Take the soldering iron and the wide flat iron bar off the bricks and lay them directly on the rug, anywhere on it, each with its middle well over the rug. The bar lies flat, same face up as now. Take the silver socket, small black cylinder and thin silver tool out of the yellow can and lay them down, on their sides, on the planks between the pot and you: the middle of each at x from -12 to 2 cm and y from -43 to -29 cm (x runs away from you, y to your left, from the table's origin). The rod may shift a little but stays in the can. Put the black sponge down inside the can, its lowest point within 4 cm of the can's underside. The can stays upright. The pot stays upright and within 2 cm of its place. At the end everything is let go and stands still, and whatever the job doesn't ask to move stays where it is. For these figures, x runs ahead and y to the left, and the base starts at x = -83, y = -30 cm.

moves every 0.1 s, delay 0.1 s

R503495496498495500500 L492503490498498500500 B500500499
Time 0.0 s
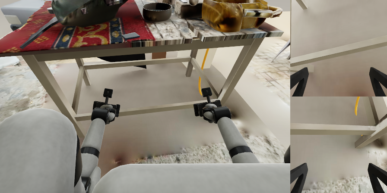C546 R583660383511567573598479504089e575604267 L445661383488567573598521497089e455605266

R506492491495491501500 L485506480497497499500
R512484485491483501500 L472512463494494499500
R515480480488478501500 L466518451491493498500
R521475477488475500500 L463520446490493498500
R521472478488475500500 L464520446491493498500
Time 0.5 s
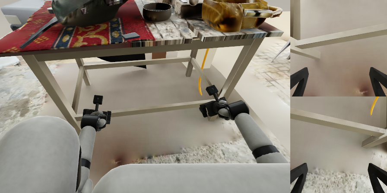C546 R585653377489576564593485533090e590597263 L432664368481572566598521505089e452607257

R523472477487474500500 L464520445491492497500e498504468
R524470478487474500500 L464520444491492497500e498503470
R524468479488474500500 L465520445491493497500
R522468479488474500500 L466519445491493497500
R522471478487474500500 L467518444491492497500
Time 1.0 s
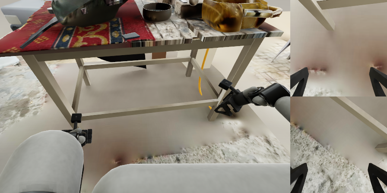C546 R593638366462586534566500575090e612575263 L410672341474581552596521517089e449608242

R522473477487475500500 L469517444491492497500
R522471478488475500500 L473518442490492497500
R522470479488475501500 L474518440490492497500
R520472480488476501500 L478518438491491497500
R518473482489478501500 L480517437490489498500
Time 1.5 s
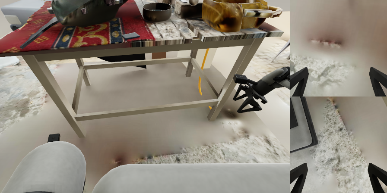C546 R602623353453588493525521595090e617558268 L392679313468588534593522528089e448606230

R512478487492482501500e497473517 L485519433489488497500
R509483489493486501500e494457521 L487518432489487498500
R509484495496491500500 L491517431490487498500
R510480504500495499500 L494517431490487498500
R503486506501497500500 L494516429489487499500
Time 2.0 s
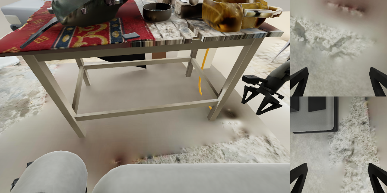C546 R608616346457584468499535594090e615545276 L383685280464593512586528543089e451605221

R498496502 L496515430489486499500
R499502498 L496514431490487499500
R501502497e496493504 L496514433490487499500
R501502498e496491505 L498512443491489500500e510502498
R501499503 L499509455493491500500e509503501
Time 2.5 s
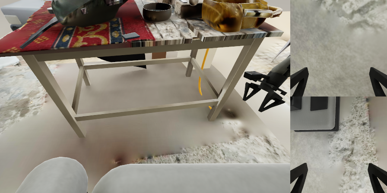C546 R608615345457584466496536593090e614540278 L378691246464592487575537555089e454605216

R499497505 L502508471496494499500
L502506480498496498500
R501502499 L502504492
Re497494503 L502503497
Re497495503 L503502500
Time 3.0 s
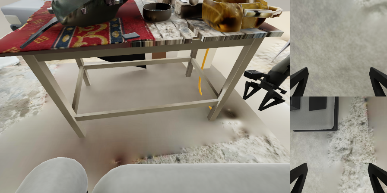C546 R608614347457584467497535594090e613539278 L377693234466591478570540559089e456605216

L503502501
L503502501
L503502501
L502502501
L501501501
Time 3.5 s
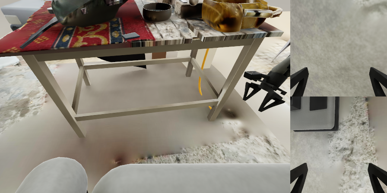C546 R608614346457584467497535594090e613539279 L378694234466592479570540559089e456605216

hold
hold
hold
hold
R500493500e500493500 L500494500e501493500
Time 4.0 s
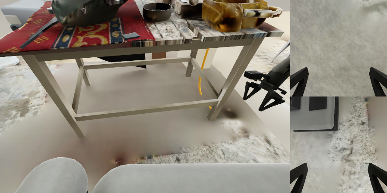C546 R608614347457584467497535594090e612538279 L378694234466592479571540559089e456604216

R500486500e500486500 L500487500e501486500
R500480500e500480500 L500480500e501481500
R500478500e500478500 L500478501e500479500
R500478500e500478500 L500478501e500478500
R501478500e500478500 L499478500e500478500
R501478500e500478500 L499477501e500478500
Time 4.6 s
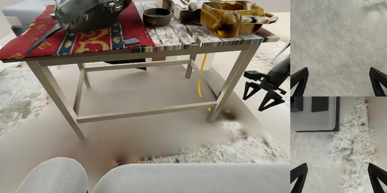C547 R614612344457584467497535594090e618536276 L384692231467592479571539559089e462603214

R500478500e500479500 L499477500e500478500
R500478500e500478500 L499477500e500478500
R500479499e500479500 L499477501e500478500
R500478500e500479500 L499477501e500478500
R501478500e500479500 L499478501e500479500
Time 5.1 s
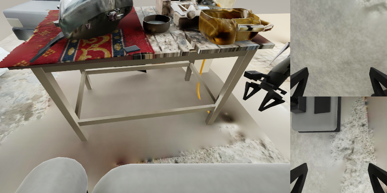C546 R609612348457584467496535594090e614536281 L380692233467592478570539560089e458603216

R501478500e500478500 L499477500e501478500
R501479500e500479500 L499477500e501478500
R500478500e500478500 L500478501e500478500
R500478500e500478500 L500478501e500479500
R501478500e500479499 L499477500e500478500
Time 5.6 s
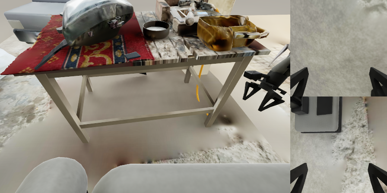C546 R608612347457584467497535594090e612537279 L378693234467592479571539559089e456604216

R500478500e500478499 L499478500e500478500
R500478499e500478499 L499478500e500478500
R501478499e500478499 L499477500e500478500
R501478499e500478499 L499477500e501478500
R501478500e500478500 L499477500e500478500
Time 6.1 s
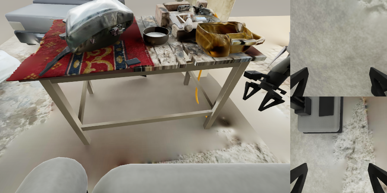C547 R611611347457584467496535594090e616536280 L382692233467592478570539559089e460603216

R501478500e500479500 L500478501e500479500
R501478500e500479499 L500478500e500479500
R501478500e500479499 L499478500e500479500
R501479499e500478499 L499478500e500478500
R501478499e500478499 L499478500e500478500
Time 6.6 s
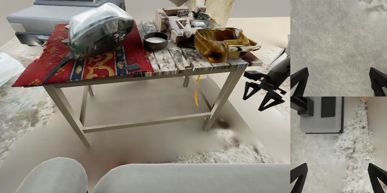C547 R610616345457584467496535594089e614540277 L380696230467592478570539560089e459607213

R500478499e500478499 L499477500e500478500
R501478499e500478499 L500477500e500478500
R501478500e500478500 L500478501e500478500
R501478500e500478500 L499478500e500478500
R501478500e500478499 L499478500e500479500
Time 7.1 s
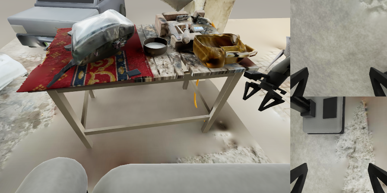C546 R608612345457584467497535594089e612536278 L377692232467592479571539559089e456603215

R500478499e500479499 L499478500e500478500
R500478499e500478499 L499477501e500478500
R501478500e500478500 L499477500e501478500
R501478500e500479500 L500478500e501478500
R501478499e500479499 L500478501e500478500
